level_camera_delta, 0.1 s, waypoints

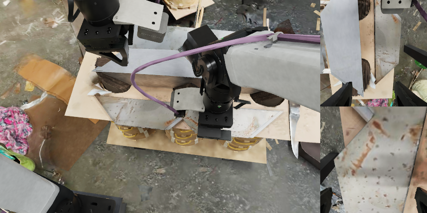R 85 518 190, 1 100 -2, 12 2 99, 89. L -93 341 265, 16 99 -6, -14 -4 -99, 45. Camera 542, -7 92 39, 100 8 0

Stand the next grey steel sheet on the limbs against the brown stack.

R500504501500501500501 L500499499500501500501
